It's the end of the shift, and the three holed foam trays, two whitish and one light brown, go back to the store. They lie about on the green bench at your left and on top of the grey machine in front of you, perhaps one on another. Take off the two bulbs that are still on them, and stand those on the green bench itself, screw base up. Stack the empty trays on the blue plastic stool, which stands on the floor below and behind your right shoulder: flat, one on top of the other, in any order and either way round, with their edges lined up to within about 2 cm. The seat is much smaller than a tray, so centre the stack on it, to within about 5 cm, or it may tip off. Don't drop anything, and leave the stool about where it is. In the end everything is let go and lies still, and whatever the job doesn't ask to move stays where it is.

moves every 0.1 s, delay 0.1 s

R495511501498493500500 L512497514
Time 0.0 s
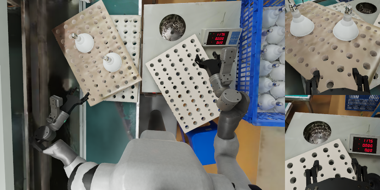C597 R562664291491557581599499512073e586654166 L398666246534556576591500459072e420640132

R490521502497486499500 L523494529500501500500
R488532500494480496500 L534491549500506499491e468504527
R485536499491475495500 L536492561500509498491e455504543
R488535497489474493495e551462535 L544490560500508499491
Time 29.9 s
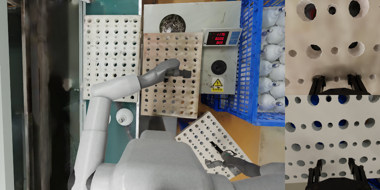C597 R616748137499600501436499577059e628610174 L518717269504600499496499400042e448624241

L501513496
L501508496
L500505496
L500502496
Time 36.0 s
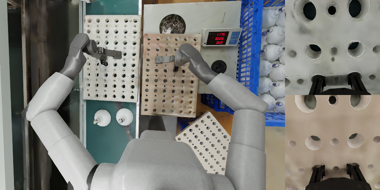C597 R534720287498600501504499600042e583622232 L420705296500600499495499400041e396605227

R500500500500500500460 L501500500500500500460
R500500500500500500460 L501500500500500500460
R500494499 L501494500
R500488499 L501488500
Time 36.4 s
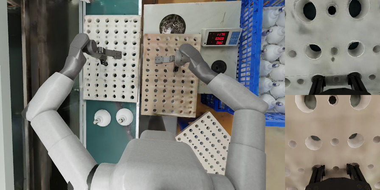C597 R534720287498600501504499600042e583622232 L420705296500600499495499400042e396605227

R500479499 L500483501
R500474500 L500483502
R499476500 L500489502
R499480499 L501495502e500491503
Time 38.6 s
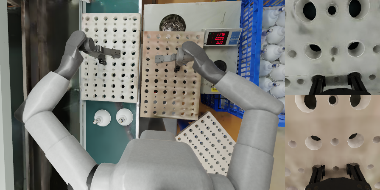C597 R534708286499600502504498600042e589615233 L420699296500600499495499400042e395601227

R527478501509491490490
R547474502510489491490
R562483493508492496490e551474476
R560492482505494501490e555480464 Le502492503
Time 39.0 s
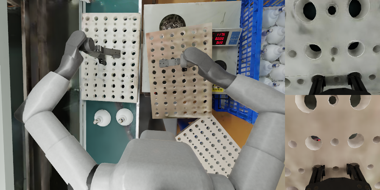C597 R546700287510598515490486599042e598608230 L420699296500600499495499400042e395600227

R555504463502496502490 Le502491504
R545511453501497502490 L497500501
R534518440498496503490 L498500500
R529519438498497502490
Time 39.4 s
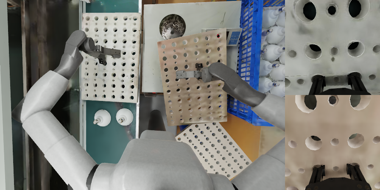C597 R566700273505598520485481597042e617602213 L420699296500600499495499400042e396598228

R524520436497497501490
R521521434497497501490
R521521433498497501490 L509501500
R521520433498498501490 L520500501e508495509
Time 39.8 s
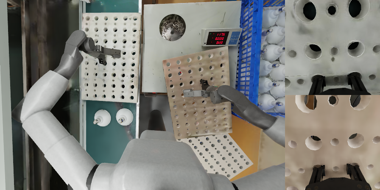C597 R575707249502598519481482596042e626599196 L420699296500600499495499400042e396598229

R520519432498498501490 L535499502500502499490e513495513
R520518431499498501490 L540497503500503500490
R520516430499498500490 L547496502500503500490
R521515429499497500490 L552496502
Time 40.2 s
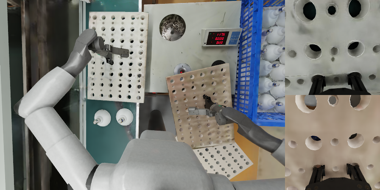C597 R583714225499598520478480595042e631594180 L434698297500600499494499400042e401597233

R520514429498497500490 L554494503500503499490
R520514427498497499490 L554494503500504499490
R518512427498496499490 L553494502
R518512426497495498490 L553493502
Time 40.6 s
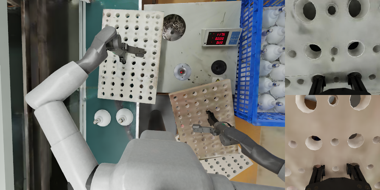C597 R590719201498597522473478594042e631587170 L455696297500600499490499400041e411598240

R519512426495494497490 L553493502500501499490
R518513427494492497490 L553494501
R521517429493491498490 L553495500
R522522431493489498490 L553496499
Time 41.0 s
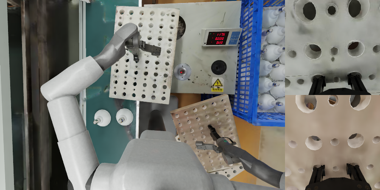C597 R596724175499598518464483592042e631587169 L476693298501600499489499401041e424599245

R525527435492488498490 L554496498500500499490
R527531438491487499490 L554496497500499498490
R529535443492487499490 L553497495
R529538446492486499490e493540499 L552498495500498499490
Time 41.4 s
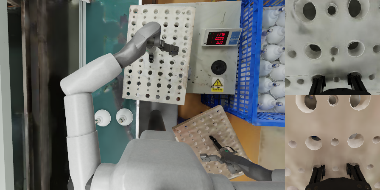C597 R606735153498599510449491586042e631597173 L498691297503600499490500401041e439600248

R523537454492488499490e491538492 L547503486499497498490
R522535459493492498490 L542507478499497497490
R513531472496494500490 L529516469499497497490
R508527484498496500490 L521521464499498497490
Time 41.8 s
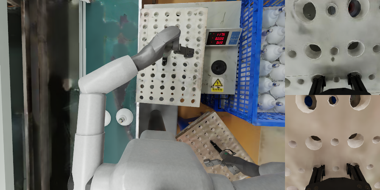C597 R614750138498600502438498578042e627612173 L515692291505600500494500400041e450604248

R504522490 L509529460
R502518492 L501532460
R501514494 L498533464
R501511494 L499531469499500500490
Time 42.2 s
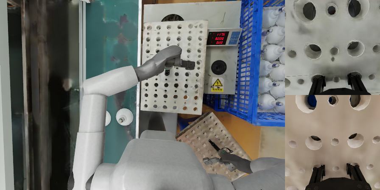C597 R616759136498600501436498577042e623621173 L519703277507600500495500400041e447613246

R501505495 L499526478500499502490
R500501495 L499524483
R500499495 L500520490500500502490
R500499495 L499519492499500503490e509504498
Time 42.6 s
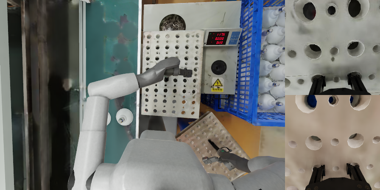C597 R616761136498600501436499577042e622623173 L518713269505600500496500400041e447621243

R500499496 L500516495e511501499
R500499496 L500513498500501503490
R500499496 L499510500
R500499496 L500509499
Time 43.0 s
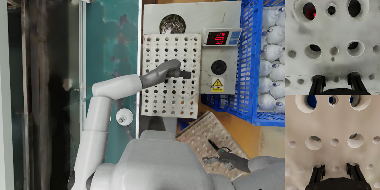C597 R616761136498600501436499577042e622623173 L518718268502600499496499400041e450622242

R500499496 L499507499
R500499496 L499504499
R500500496 L500502498
R500500497 L500502498
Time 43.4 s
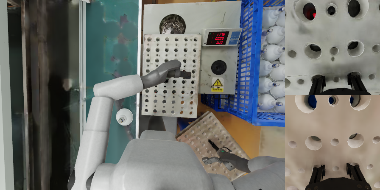C597 R616761135498600501436499577042e622623173 L518720268502600499496500400041e451623242

L500502498
L500502498
L500502498
L500502498
L500501498
L500501498
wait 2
R501500500500500500519 L500500499500500501520
R501500500500500500519 L500500499500500501520
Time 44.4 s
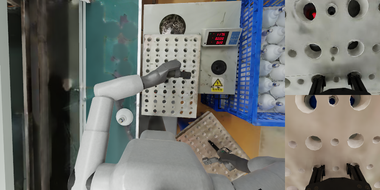C597 R616761135498600500436499577042e622623172 L518720268501600499496499400042e451623242

R500500500500500500517 L500499499500500500517
L498500502
L498500502
L498500503
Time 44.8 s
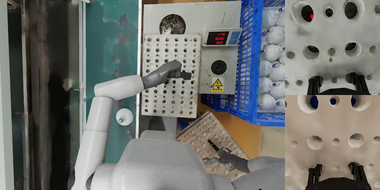C597 R616761134499600500436499577059e622622172 L518720267501600499495499400059e451622242

L498500503
R500489502 L498489502
R500477502 L498479502
R498469509500501500500 L495470509500500498500
R495466518500503500500 L491468514500501497500
R487467540501507499500 L477476531498504491500
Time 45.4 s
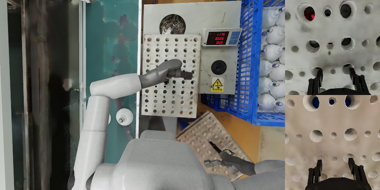C597 R615751136498600499436499577059e626614173 L517712267503600497495497400059e447619244

R481468556502509499500 L467484543495506485500
R475471569503510500500 L452490552495504485500
R476472570503510500500 L453491550496504486500
R476473571504509500500 L449489546497500487500
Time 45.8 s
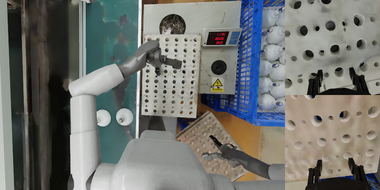C597 R608739155500600499446501584059e631598173 L506706281523597488484491402059e433612245

R476473570503509499500 L445486544499496487500
R475473569503509500500 L440481537503489490500
R474472570504509500500 L439477529505484492500
R475472569503509500500 L441477527505486491500
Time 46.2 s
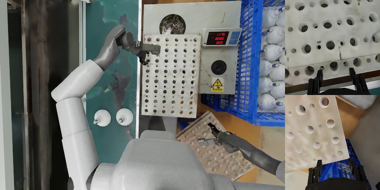C597 R599728180502600501457500590059e631590172 L485700296540591490490493401059e419609241

R474472569503508500500 L443478530504489490500
R474472570504507500500 L451484525503490492500
R472472568504506501500 L458488519503491494500e481503485
R471472568503506502500 L478494509502495497500e489504491
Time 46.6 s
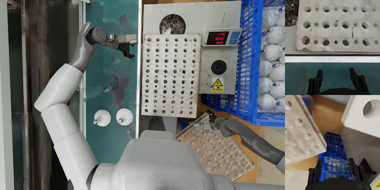C597 R590717205503600502468499595059e631591174 L466692306552585501504499400059e406608234

R470472567503506502500 L490498504
R468475568503506501500
R466478566503506501500e489532534 L498500502
R461482566502506502500e484535539 L498500502
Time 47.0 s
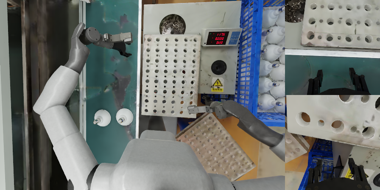C597 R579707229502600503477497597059e629599185 L462691307554584503507499400059e404608233

R458487560501507502500 L498500502
R455491560501507502500 L498500501
R454494560500507502500 L498500501
R453499558499507501500 L498500501
